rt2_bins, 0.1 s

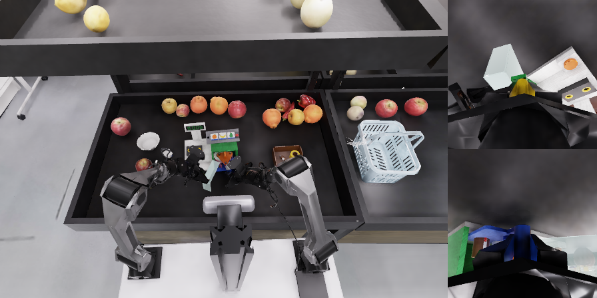R 377 -24 49, 51 55 -66, -73 69 1, 21. L 345 101 122, 34 -32 -89, 66 75 -2, 17. Camera -160 -4 1084, 54 0 -84, -3 -100 -2

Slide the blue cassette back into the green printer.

0 130 128 127 128 128 128 255 128 128 128 128 128 128 214
